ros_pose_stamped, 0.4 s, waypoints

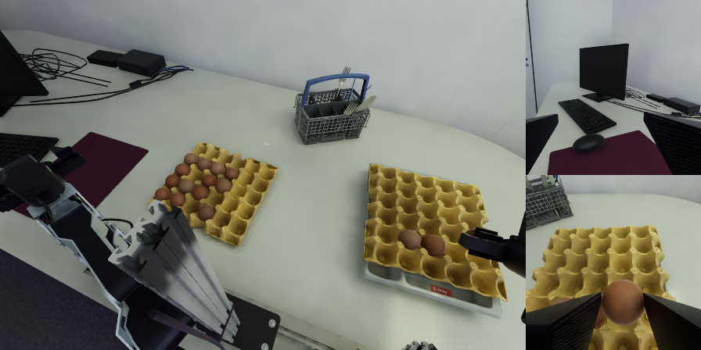R 273 -401 180, 69 4 -72, 5 -100 0, 42. L 89 539 225, 34 94 -2, 94 -34 2, 88. Camera -61 -66 627, 58 22 -79, 35 -94 0
right_pose: {position: {x: 0.2732, y: -0.4007, z: 0.1801}, orientation: {x: -0.928, y: -0.021, z: -0.371, w: 0.011}}
right_gripper: {position: 0.0418}
left_pose: {position: {x: 0.0886, y: 0.5391, z: 0.2254}, orientation: {x: -0.579, y: -0.416, z: -0.579, w: 0.396}}
left_gripper: {position: 0.0878}

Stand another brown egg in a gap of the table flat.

right_pose: {position: {x: 0.3856, y: -0.3173, z: 0.2170}, orientation: {x: -0.908, y: -0.189, z: -0.365, w: 0.079}}
right_gripper: {position: 0.0369}
left_pose: {position: {x: 0.0886, y: 0.5391, z: 0.2254}, orientation: {x: -0.579, y: -0.416, z: -0.579, w: 0.397}}
